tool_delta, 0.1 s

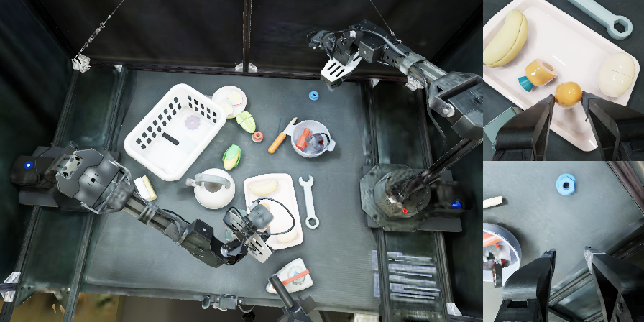R 290 812 548, 0 100 1, 73 -1 68, 31. L 64 894 135, 53 72 45, 70 -7 -71, 26. Camera 942, 0 94 34, 100 0 0

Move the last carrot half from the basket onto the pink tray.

R500500500500500500501 L499509501497501499474
